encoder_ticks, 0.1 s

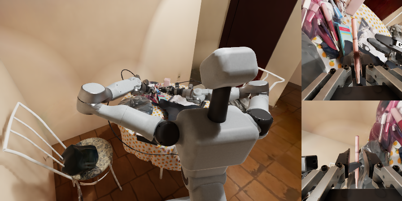R joints -155 -49 106 104 154 13 -3, 583 119 168, 57 81 -16, 21 -33 -92, 26. L joints 108 29 -69 -107 -145 24 -6, 565 159 148, 52 -57 -64, -21 -81 55, 8. Camera -443 329 821, 80 -11 -59, -13 -99 -1
283,1491,3256,3236,3803,2198,2018,26,3281,2376,1266,834,394,2316,1985,8

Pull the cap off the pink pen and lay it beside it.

282,1489,3257,3234,3804,2197,2017,26,3280,2372,1266,836,394,2319,1989,0
